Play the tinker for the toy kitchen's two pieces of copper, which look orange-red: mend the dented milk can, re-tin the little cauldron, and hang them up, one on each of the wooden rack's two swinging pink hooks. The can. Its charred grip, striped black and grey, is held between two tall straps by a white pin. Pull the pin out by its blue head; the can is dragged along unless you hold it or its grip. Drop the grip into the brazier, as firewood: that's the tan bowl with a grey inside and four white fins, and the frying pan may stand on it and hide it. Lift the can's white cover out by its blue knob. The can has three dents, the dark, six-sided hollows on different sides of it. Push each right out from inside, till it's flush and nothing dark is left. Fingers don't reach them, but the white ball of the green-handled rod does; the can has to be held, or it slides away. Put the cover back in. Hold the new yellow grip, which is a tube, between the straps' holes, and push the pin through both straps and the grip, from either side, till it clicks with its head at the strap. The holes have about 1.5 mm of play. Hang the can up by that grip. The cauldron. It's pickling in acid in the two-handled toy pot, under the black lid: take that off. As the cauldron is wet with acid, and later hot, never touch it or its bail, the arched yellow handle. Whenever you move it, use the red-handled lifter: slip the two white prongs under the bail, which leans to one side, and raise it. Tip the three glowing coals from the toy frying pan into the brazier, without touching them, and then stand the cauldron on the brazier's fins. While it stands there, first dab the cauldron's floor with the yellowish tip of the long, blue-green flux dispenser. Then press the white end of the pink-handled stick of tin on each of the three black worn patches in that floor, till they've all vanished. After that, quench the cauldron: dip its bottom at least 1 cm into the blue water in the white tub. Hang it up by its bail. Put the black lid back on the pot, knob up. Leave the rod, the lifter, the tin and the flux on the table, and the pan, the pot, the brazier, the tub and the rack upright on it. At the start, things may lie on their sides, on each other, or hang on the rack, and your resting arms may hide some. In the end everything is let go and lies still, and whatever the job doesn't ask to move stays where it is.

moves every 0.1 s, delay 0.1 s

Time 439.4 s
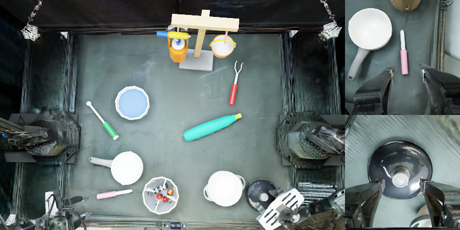C585 R581707201498600504574498567051 L432687196558581511519500402036

R501509503
R501506503
R501505503
R502504504
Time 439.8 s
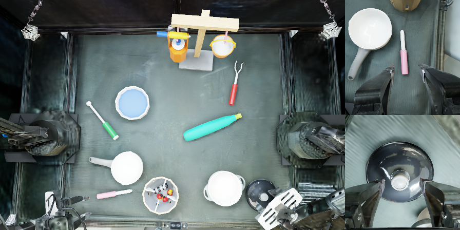C585 R581709201498600504574498567051 L432687196558581511519500402036

R502503504
R502503503
R501503503
R501502502
R501502502
